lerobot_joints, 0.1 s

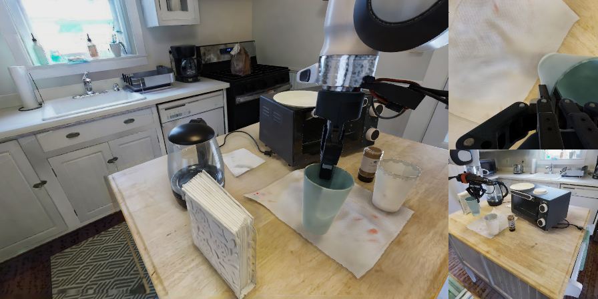R joints 22 -1 -13 -138 11 134 -26, 464 106 157, -7 13 -99, -48 87 15, 6. Camera 297 484 422, 70 -53 -48, -62 -78 -6
{"j1.pos": 22.5, "j2.pos": -0.8, "j3.pos": -12.5, "j4.pos": -138.1, "j5.pos": 10.6, "j6.pos": 134.4, "j7.pos": -26.0, "grip.pos": 7}

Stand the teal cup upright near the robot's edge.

{"j1.pos": 27.2, "j2.pos": -4.7, "j3.pos": -7.5, "j4.pos": -142.0, "j5.pos": 8.0, "j6.pos": 133.9, "j7.pos": -28.7, "grip.pos": 0}
